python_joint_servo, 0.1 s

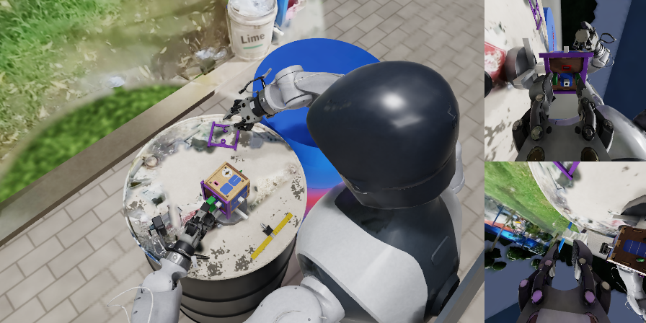R joints -23 -42 33 -104 141 20 -53, 528 -103 196, 54 51 -67, -84 38 -39, 26. L joints 22 -29 16 -92 -70 -43 -31, 392 122 129, 32 -95 0, 0 1 100, 42. Camera -13 398 1192, 36 -37 -86, -72 -70 0
right.servo_j([-0.397, -0.736, 0.578, -1.821, 2.454, 0.356, -0.922])
right.gripper.move(0.026)
left.servo_j([0.379, -0.508, 0.275, -1.607, -1.225, -0.755, -0.543])
left.gripper.move(0.042)

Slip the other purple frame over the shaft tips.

right.servo_j([-0.300, -0.924, 0.549, -1.599, 2.560, 0.233, -1.162])
right.gripper.move(0.028)
